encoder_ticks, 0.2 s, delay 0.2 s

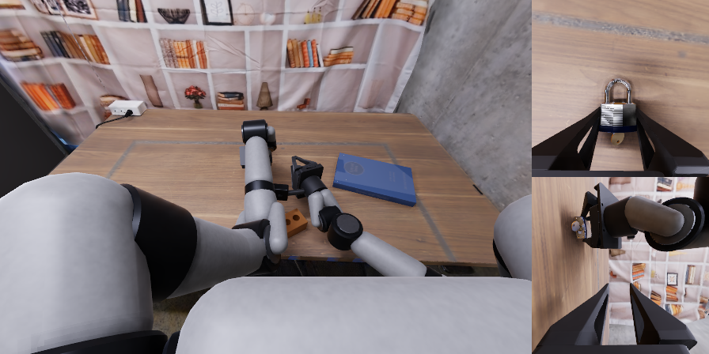R joints 4 39 -42 -125 -73 27 -1, 526 -27 115, 93 35 -5, 5 0 100, 31. L joints -7 -29 3 -92 -24 76 2, 629 93 21, 49 3 -87, 9 -100 2, 50. Torso joints 680. Base. Camera 62 58 541, 69 0 -72, 0 -100 0
2092,2487,1572,628,1215,2350,2038,31,1973,1720,2088,998,1777,2910,2072,50,680,0,0,2048

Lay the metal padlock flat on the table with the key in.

2099,2512,1585,610,1230,2346,2039,33,1993,1722,2079,987,1772,2882,2078,9,680,0,0,2048
